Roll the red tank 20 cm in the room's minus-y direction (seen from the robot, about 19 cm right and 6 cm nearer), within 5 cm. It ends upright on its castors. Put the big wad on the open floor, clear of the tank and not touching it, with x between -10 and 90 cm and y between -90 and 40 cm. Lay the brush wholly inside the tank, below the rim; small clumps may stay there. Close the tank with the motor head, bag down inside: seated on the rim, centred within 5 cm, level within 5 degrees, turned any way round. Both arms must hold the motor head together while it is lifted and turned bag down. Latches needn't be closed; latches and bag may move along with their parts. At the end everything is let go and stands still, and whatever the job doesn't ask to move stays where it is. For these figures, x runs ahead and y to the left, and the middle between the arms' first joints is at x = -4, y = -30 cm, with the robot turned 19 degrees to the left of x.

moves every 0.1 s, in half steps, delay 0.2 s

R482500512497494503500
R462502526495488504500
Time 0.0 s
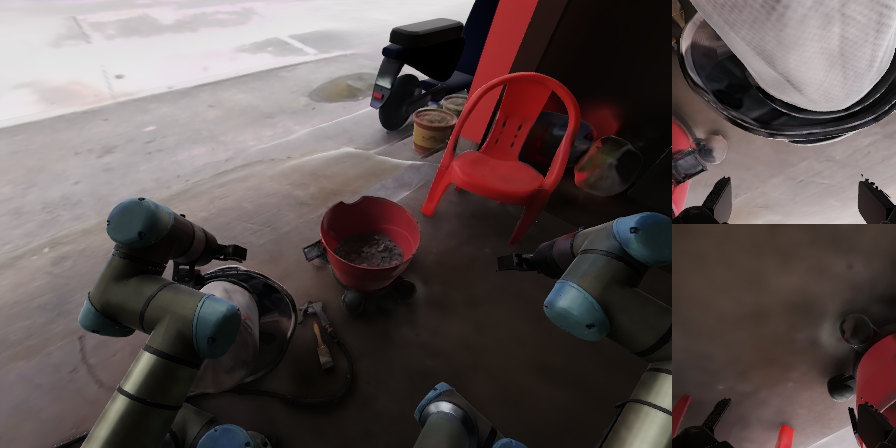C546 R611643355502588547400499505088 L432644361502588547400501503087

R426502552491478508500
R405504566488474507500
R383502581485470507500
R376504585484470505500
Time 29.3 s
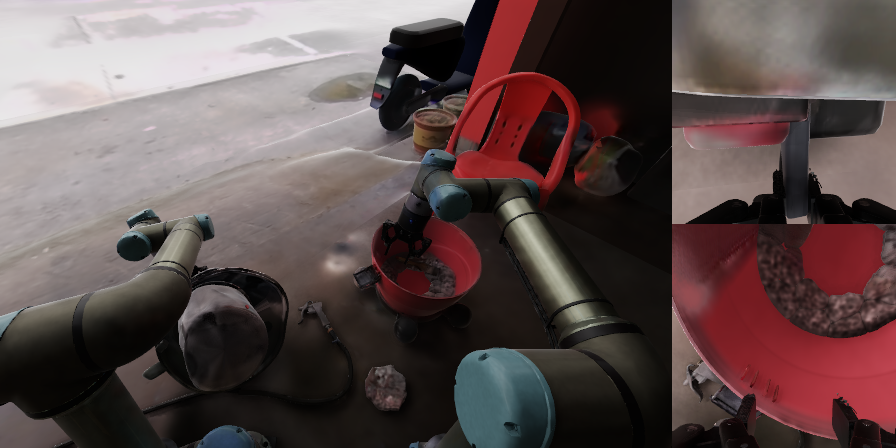C546 R544672383479596480582506443057 L393716373539586467421513440016

R398510500463586483500 L500500497499500498506
R402514499462586482500
R406516498462584479500 L499502498500500500538
R411518497461582477500 L499502498500500500540
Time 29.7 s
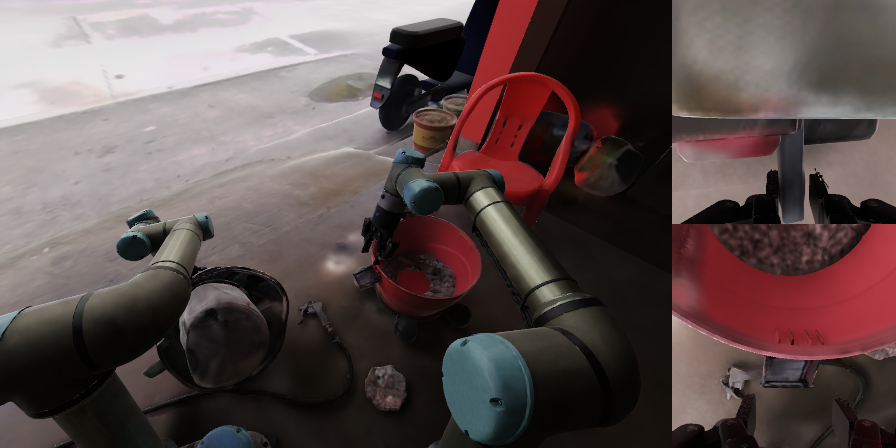C546 R525673383475593473539484409057 L393716373540585466421513440023

R415520496460580476500 L491484505500500500540
R419522496459580474500 L484466513500500500528
R425526496457580473500 L475446523500500500516
R429528495458578470500 L472440525
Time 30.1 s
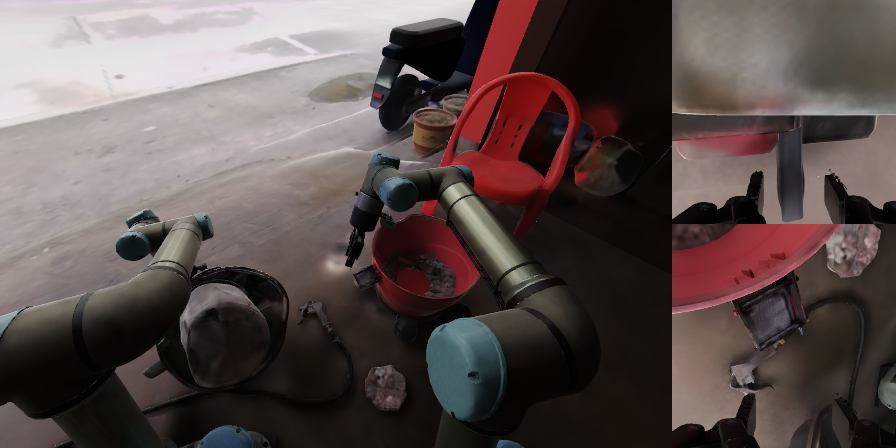C546 R510676382472589464487459410057 L392715373540585466421513440052

R435528496455576467500 L464426529498498501526
R438528493452576466500 L460416530497496503526
R444530494451574465500 L460428514482486509525
R447532491451572465500 L466446496470476514514
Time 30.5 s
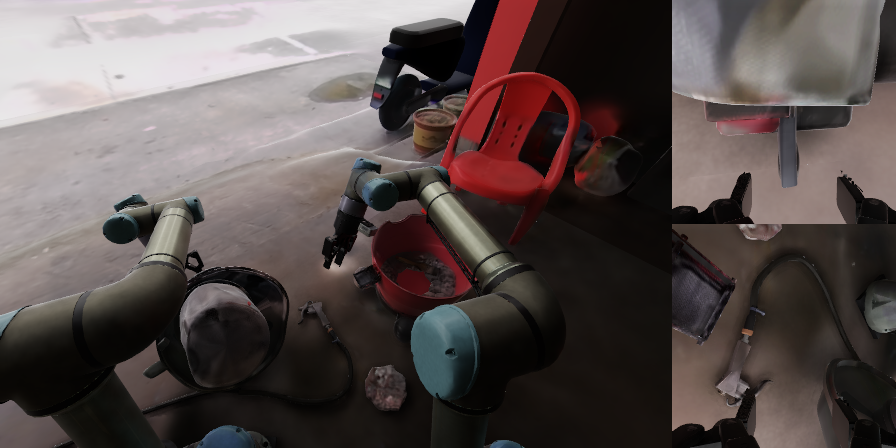C546 R497680381469584455439446442057 L386703378540585466421513440068

R451532493450570460500 L472466471453462525500
R455532492447568460500 L471470461445454531500
R460532491446566459500 L471476451437450540500
R461532490446564459500 L471476451434452543500
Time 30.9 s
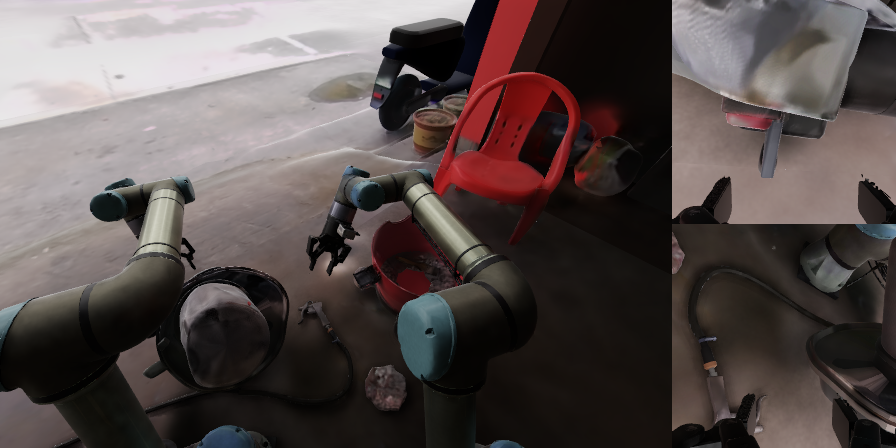C546 R488686380464576445412453493057 L380693376538581455432491427088

R466532489445562454500 L471478449432456547500
R468532489442560454500 L474478449434458548500
R471534490441556452500 L474478449435464553500
R473534489441556452500 L474478449433468554500
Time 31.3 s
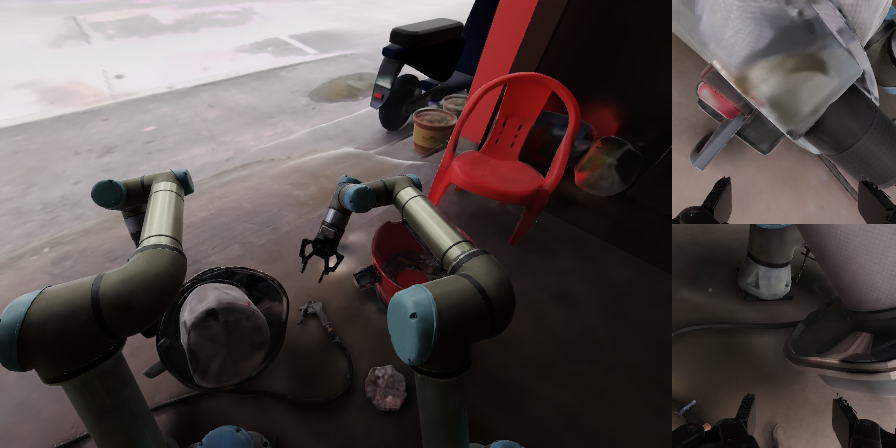C546 R482691378459566436410484541057 L375689367533568434464445425088

R476534489440552451500 L474478454436476551500
R476532486439552449500 L477480459442480549500
R481532489441544452500 L482484471459488535500
R485528491446540456500 L489490480470492527500
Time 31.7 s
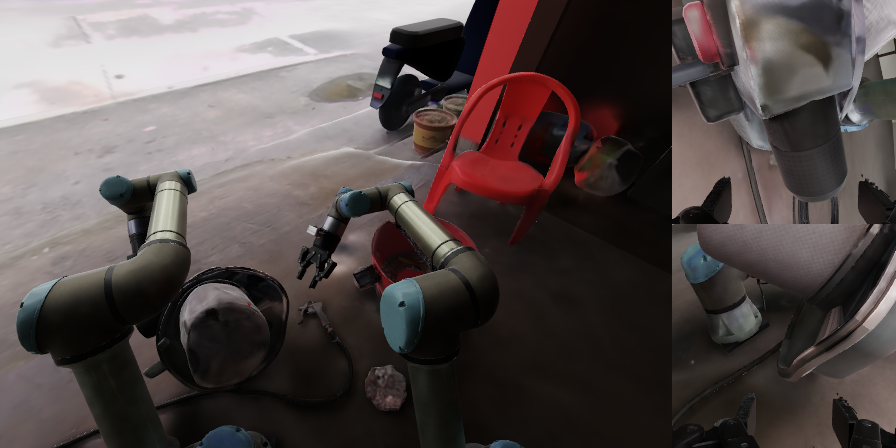C546 R477697375454553429431530567057 L370685358529547417500413451088

R489522493459528469500 L494496492486496511500
R493516495471520477500 L497498497494498505500
R496510498486508488500
R499506498493504495500
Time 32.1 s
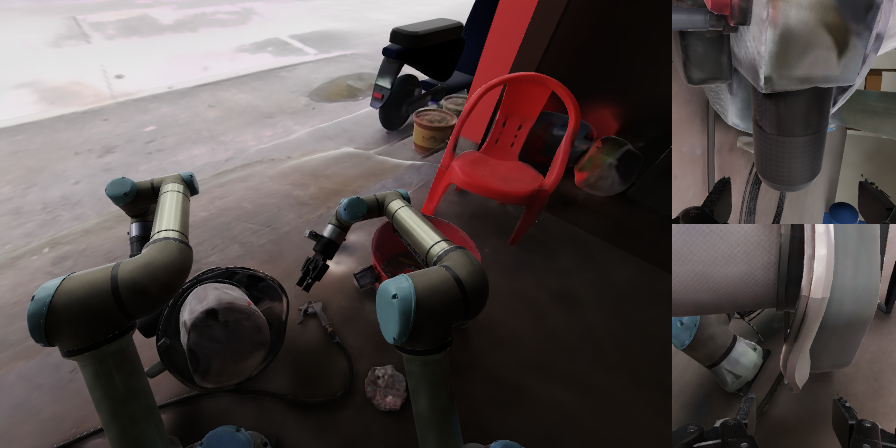C546 R474701374449543425459564565057 L368683355527536411516407467088

hold
hold
hold
hold
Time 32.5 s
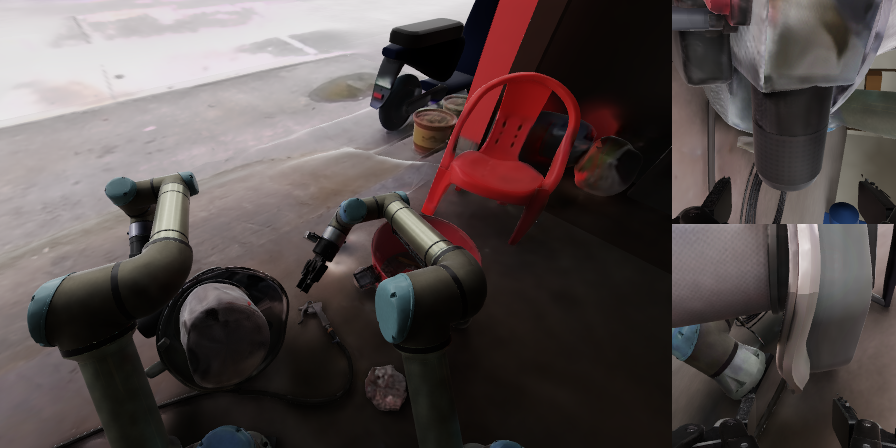C546 R474702373449541425463568563057 L368683355527536411515407467088

R484510487 L506510482
R470518473 L512520464
R451532445 L523532433
R445538431 L526536417
R450538432 L524532419
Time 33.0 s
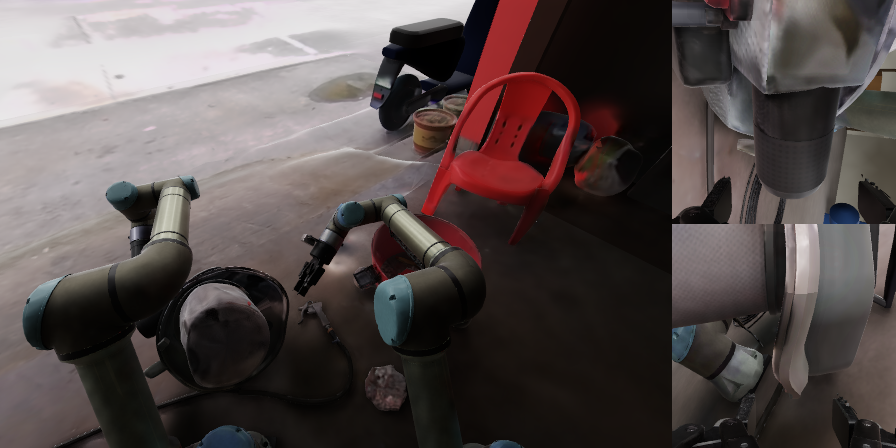C546 R471704370449541425463568563057 L370686351527536411515407467088

R462530446 L519526434
R474520462 L512518454
R478516469 L510514461
R489508483498500501460 L505506481
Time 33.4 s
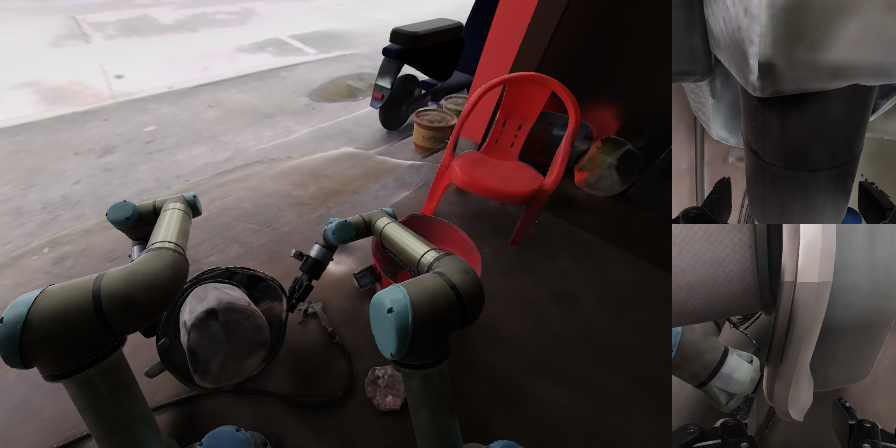C546 R463710360449541425463568563057 L374691338527536411515407467088

R494504492498500501460 L502502490
R500500497500500500460
R500502500500500500460
R499502498500500500471
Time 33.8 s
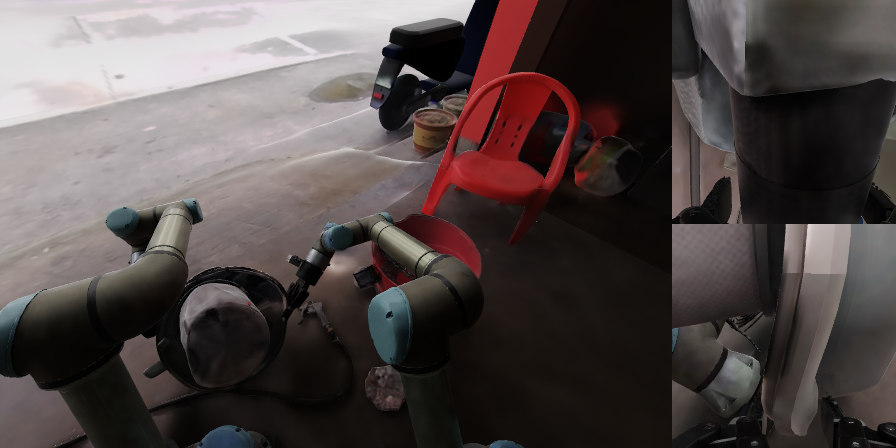C546 R461711357448541425462568563036 L375693334527536411515407467088

R499502498500500500471
R499502498500500500471
hold
hold
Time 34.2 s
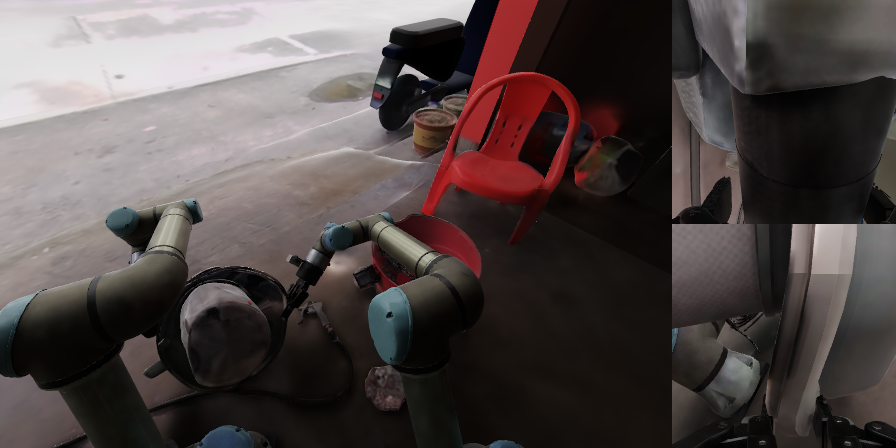C546 R461711357448541425462568563030 L375693334527536411515407467088

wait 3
R500500500
hold
R499502498
hold
hold
L500500500500500500460
L500500500500500500460
L500500500500500500460
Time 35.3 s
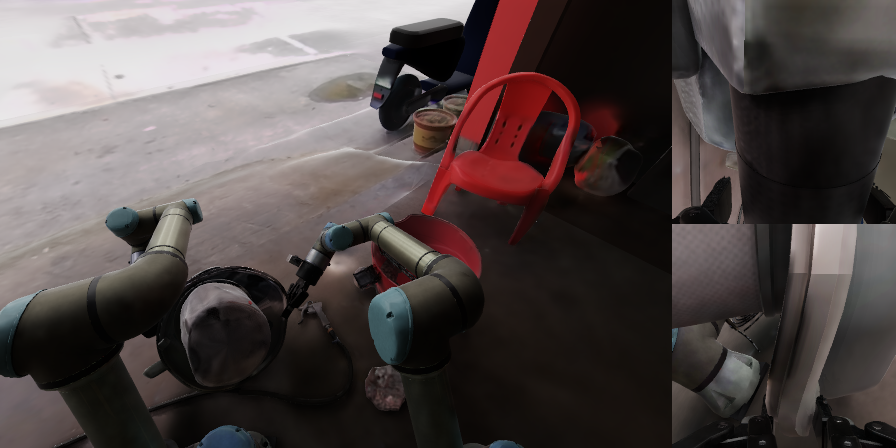C546 R461711357448541425462568563030 L375693334527536411515407467087

R500500500 L500500500500500500460
L500500500500500500460
L500500500500500500460
hold
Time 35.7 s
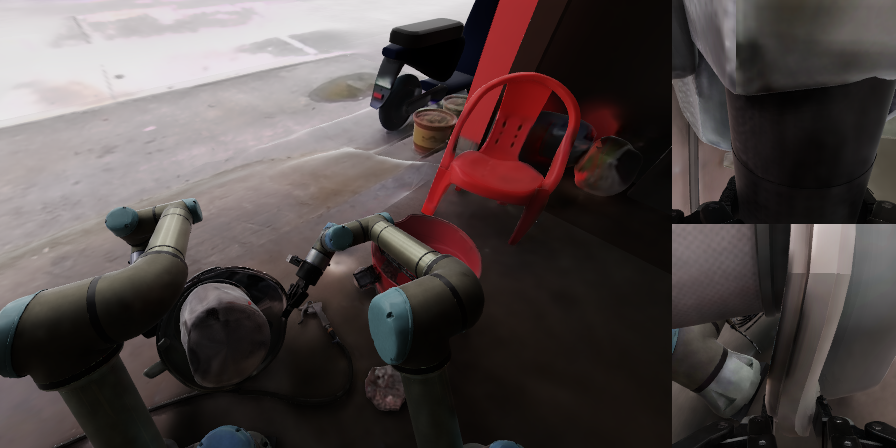C546 R461711357448541425462568563030 L375692334527536411515407467073

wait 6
R500494500 L500494500
R500490500 L500490500
R504480502 L503480500
R506472501501500502490 L507470499501500502490
R514460504504500502490 L514460499504500502490
R516456507508500504490 L518456501507500502490
R526450510511502504490 L528452500511500504490
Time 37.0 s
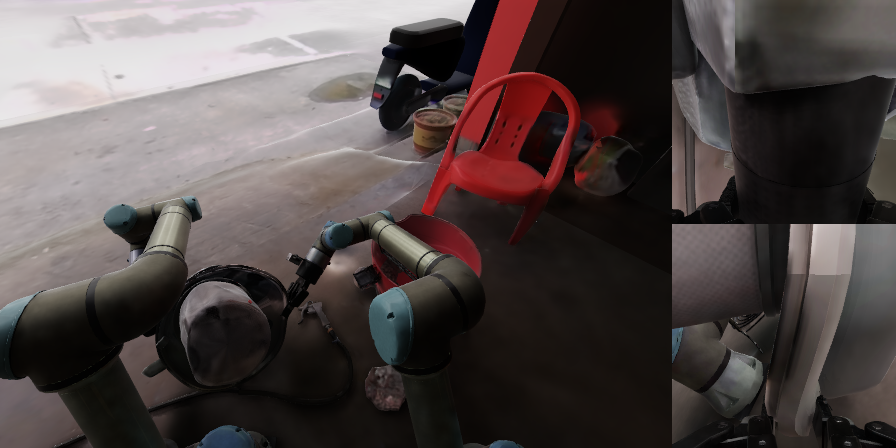C546 R461709357449541425462568563030 L375689334527537411516407466073

R530450512515502506490 L534450501514500504490
R543448515518500506490 L547446501516500507490
R548448518519500508490 L552444501519500508490
R556446522522500511490 L564442503522500511490
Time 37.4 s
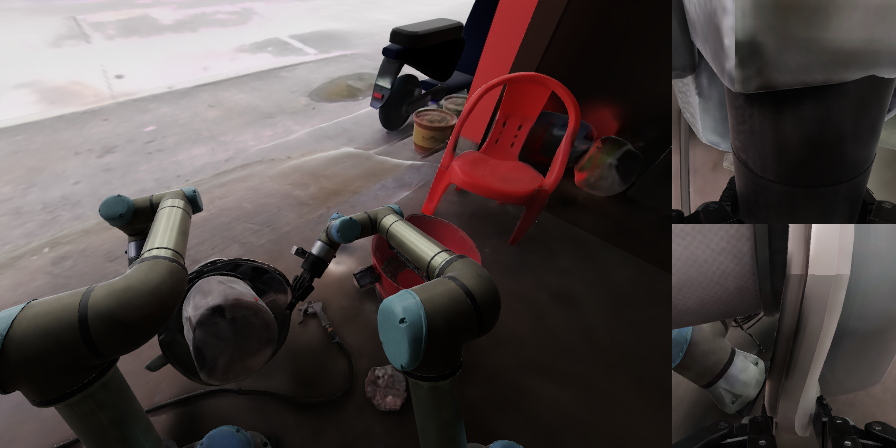C546 R466701359447545428460562568030 L380681335526544414518410460073

R559446522524500511490 L567442503523500510490
R564446525526500513490 L571444505524500511490
R564448525526500513490 L571444505524500511490
R564450528526502513490 L572446506524500511490
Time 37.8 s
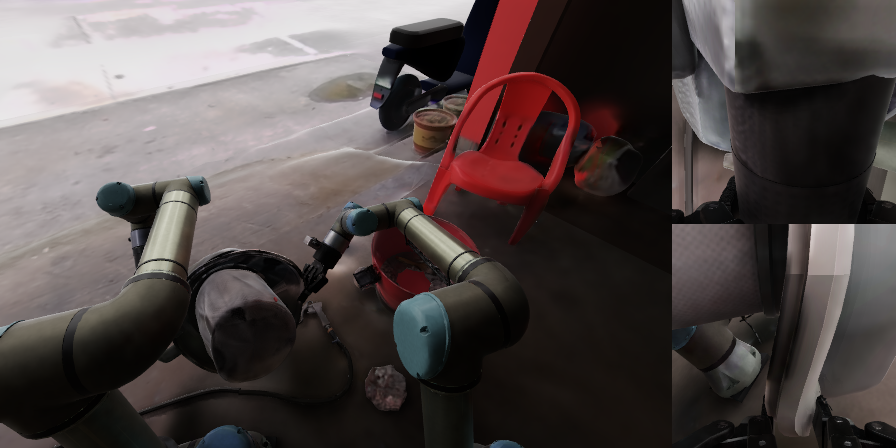C546 R476693363445551434457550575030 L392671335523557421523418448073

R561452528524502511490 L569448509524500511490
R561454528524502511490 L570450510523500512490
R560456526523500512490 L568452512523500512490
R560456526522500511490 L567452513520502512490
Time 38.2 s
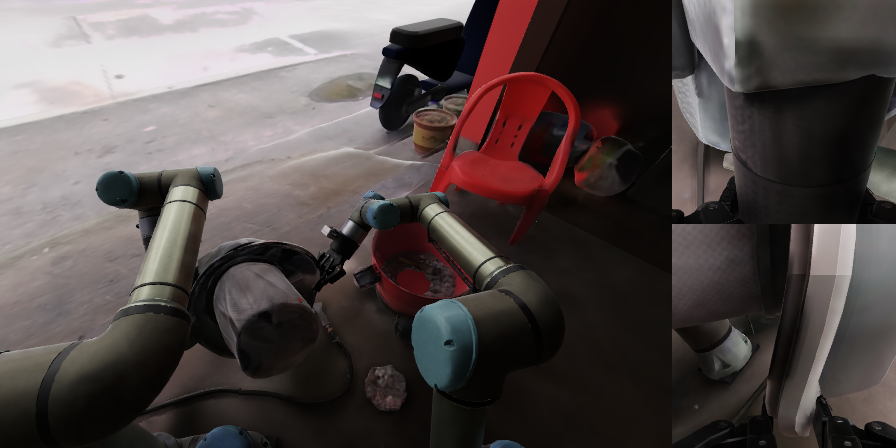C546 R487685368440556443454534582030 L404662337518570431529429436073

R557456526520502512490 L563454514522502511490
R557456526520502512490 L562454517520502512490
R554458526520504512490 L561454515522502511490
R554458529520502512490 L561454518520502512490
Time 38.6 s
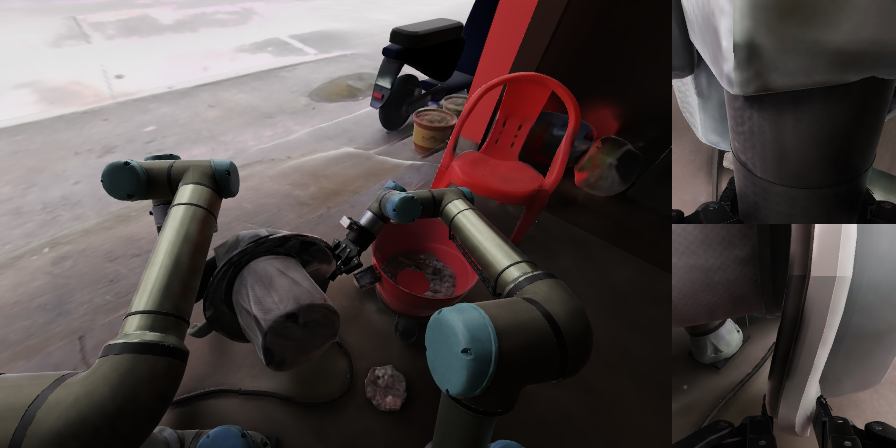C546 R497678373436559450452520585030 L416654339512579440533440427073

R554458526520504512490 L559454516520502512490
R555460527520504512490 L561454518520502512490
R554458526520504512490 L559456519519502511490
R553460527519504511490 L558458520519502511490
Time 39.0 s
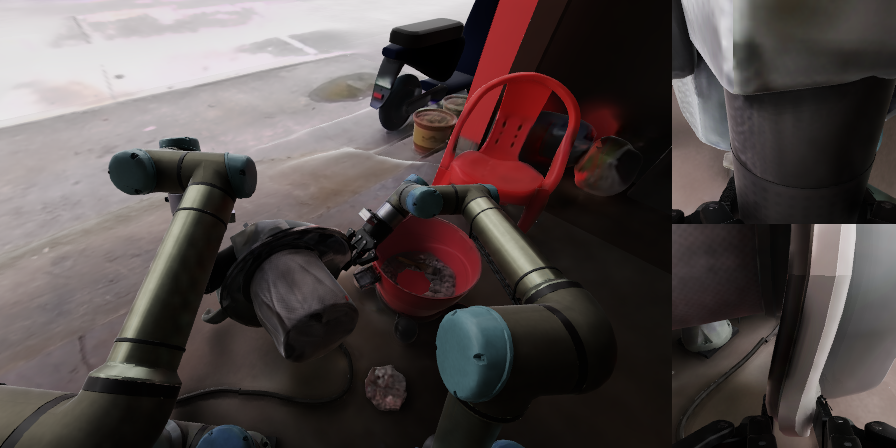C546 R507672378431560459452506588030 L427646342506587450536452420073

R553460527519504511490 L558458520519504511490
R554458529520504512490 L559458519522504511490
R553458527520504512490 L559458519522504511490
R554458526520504512490 L559460519522504511490
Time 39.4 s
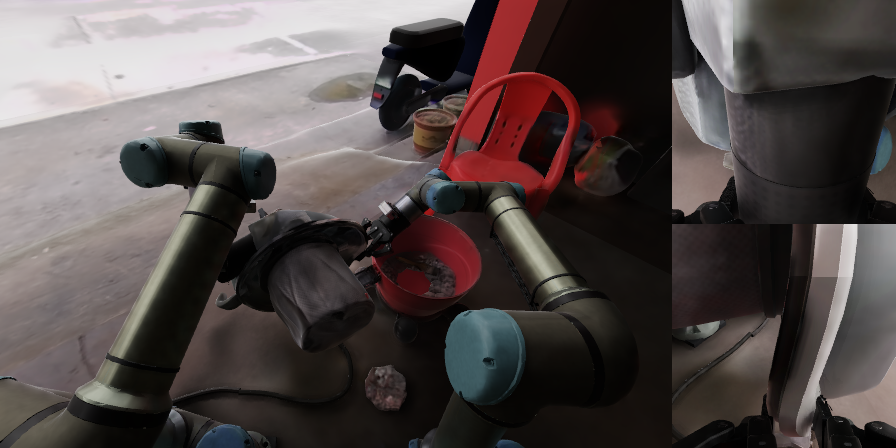C546 R517666383427559467454492589030 L438639346499592460537464415073

R554458526520506509490 L558460520520504512490
R554460526522506511490 L558462520519504511490
R551460525522506511490 L555462520520504509490
R550460524522504511490 L553466519520504509490
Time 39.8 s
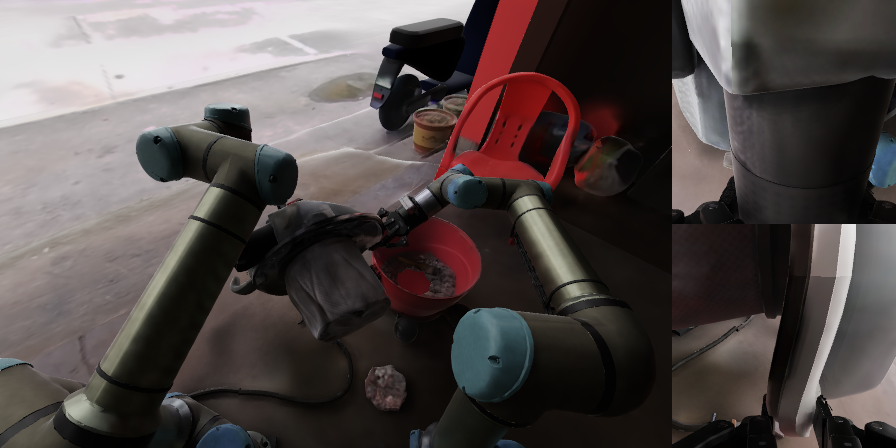C546 R527660388422558476457479588030 L449632349491596472537477410073

R552462523519504511490 L555466517520504509490
R553460521520506509490 L555468517520506509490
R553462521520506509490 L555468517522506508490
R553462521522506508490 L552472517522506508490
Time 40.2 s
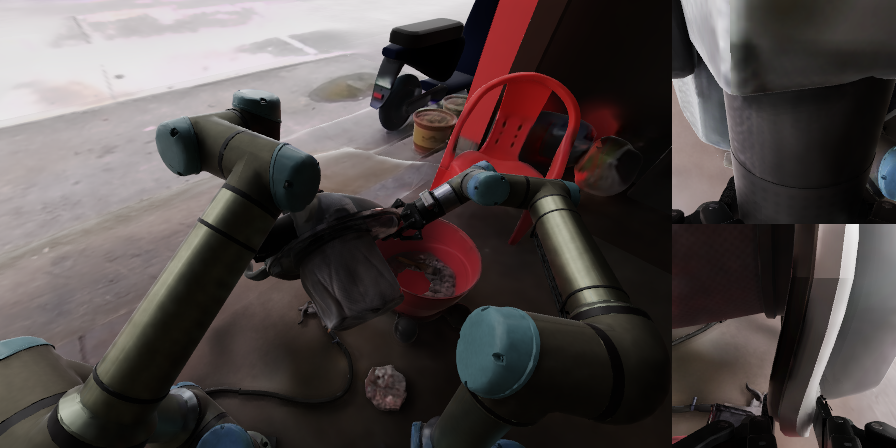C546 R536654392418555485461465585030 L459626352485598484536490407073

R550462521520506509490 L553470514522504508490
R552462520520506509490 L551472515522504508490
R552462520520506509490 L551474515522504508490
R551462518522506508490 L551476515522506508490
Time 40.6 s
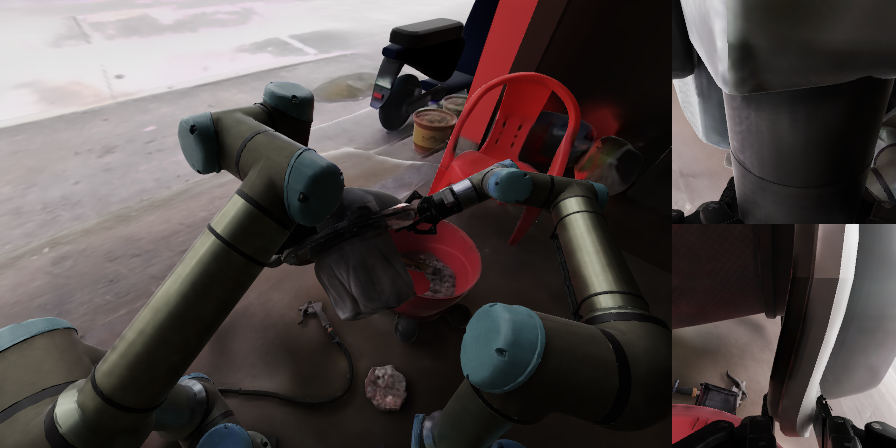C546 R545649396415552494466453582030 L468621355479598497533504406073

R551462518523506507490 L551476515522506508490
R552460517523506507490 L551476515522506508490
R555462517522506508490 L551478515521506507490
R555460517522506508490 L554478516522506508490
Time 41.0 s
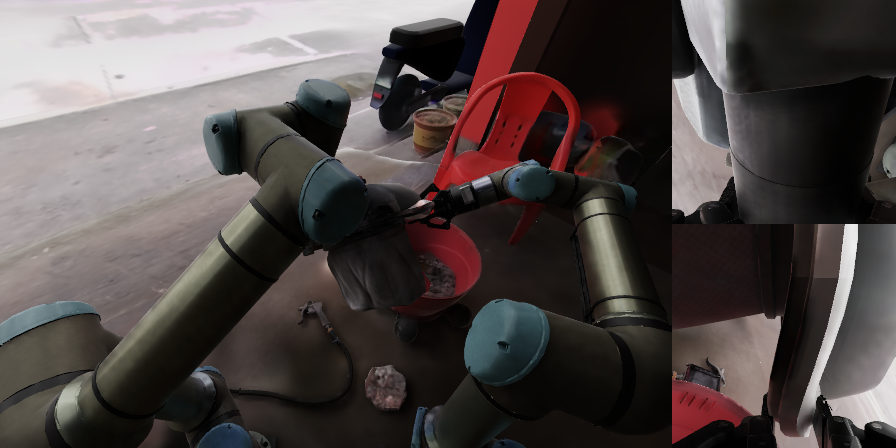C546 R555643399412548503471442576030 L478617358475596511529518406073

R555458517525508508490 L554478516523506507490
R558458518526508507490 L555478517525506508490
R559458516526508507490 L555478517525506506490
R562456517526508507490 L558478518526506507490
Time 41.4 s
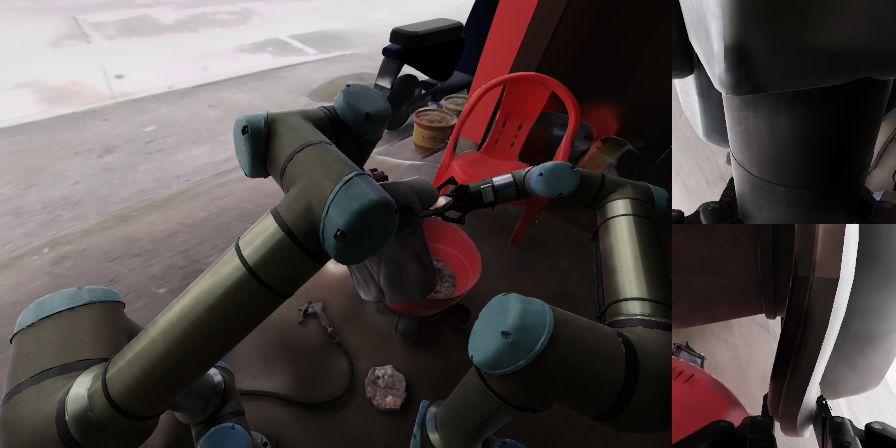C546 R565637402410542513477430568030 L487613360471592525525532409073

R564456515526508507490 L558478518526508507490
R567456516528508509490 L560478521526508507490
R568454515528508509490 L560478521528508506490
R568452515529510507490 L562478522528508506490
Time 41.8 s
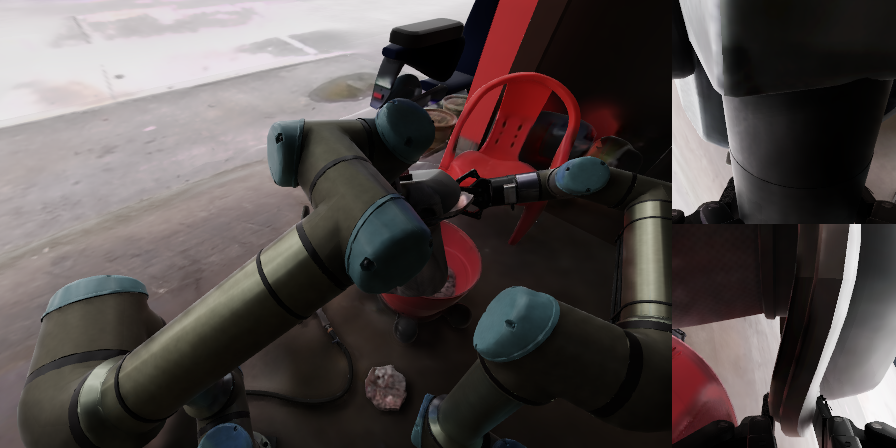C546 R576630405409535523483419557030 L497610363468586540519547414073

R570452513529512507490 L562478522531510506490
R570454513528512506490 L561480525529510507490
R568456512528510506490 L562482522531510506490
R567460510527510504490 L558486525528510506490
